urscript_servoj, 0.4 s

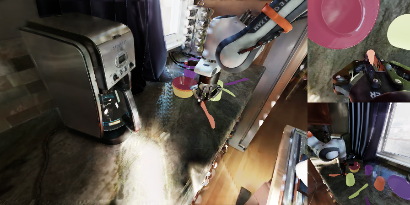R joints -10 2 8 -147 -1 150 -136, 446 -11 14, -1 0 -100, -71 -70 0, 21. Camera 258 541 428, 52 -60 -61, -75 -67 1
servoj([-0.1757, 0.0283, 0.1481, -2.5711, -0.0211, 2.6111, -2.3699])
rq_move(194)

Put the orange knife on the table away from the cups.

servoj([-0.1709, 0.0419, 0.1440, -2.5458, -0.0304, 2.5991, -2.3624])
rq_move(255)
